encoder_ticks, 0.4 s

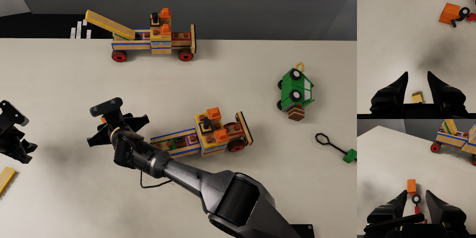R joints 60 133 -107 -36 36 59, 367 174 90, 61 31 -73, 43 -90 -2, 44. L joints 40 100 -60 -26 51 90, 314 416 79, 29 -21 -93, -64 -76 -3, 47. Camera 9 5 865, 43 -1 -90, 0 -100 1
2736,3561,836,1638,2459,2718,44,2506,3181,1366,1754,2628,3070,47

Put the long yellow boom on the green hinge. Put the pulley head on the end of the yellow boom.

2741,3631,785,1609,2429,2740,44,2715,3123,1439,1851,2638,3051,47
